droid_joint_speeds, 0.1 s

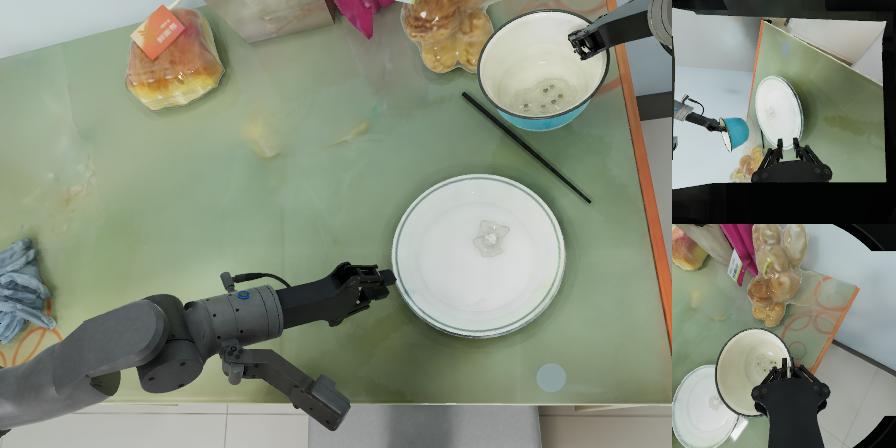R joints 22 33 -3 -71 -7 43 62, 536 -325 119, 48 44 -76, 55 -82 -13, 3. L joints -24 41 78 -114 48 12 -29, 273 -77 80, 30 -71 -63, -40 51 -76, 19. Camera 125 -220 695, 34 29 -90, 0 -95 -31

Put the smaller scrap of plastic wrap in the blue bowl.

[0.00, 0.00, 0.00, 0.00, 0.00, 0.00, 0.00, 1.00, -0.13, -0.71, -0.44, 0.36, -0.95, 0.66, -0.90, 0.59]
